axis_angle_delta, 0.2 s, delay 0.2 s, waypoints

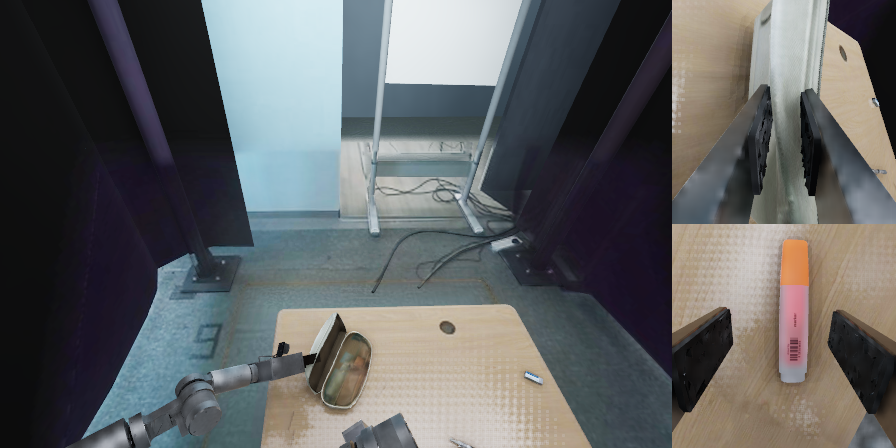R 231 -116 68, 14 -28 -95, -90 -43 0, 56. L 492 56 83, 46 -75 -49, -26 -63 73, 13. Base. Camera 58 1 906, 77 -1 -63, -1 -100 0

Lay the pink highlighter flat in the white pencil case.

right position: 0.0 0.1 -0.6; rotation: 0.69 -0.36 0.62 0.1; gripper: 4.7
left position: 0.0 0.0 0.0; rotation: 0.93 0.35 0.14 0.2; gripper: 0.9
base: 0.0 0.0 0.0
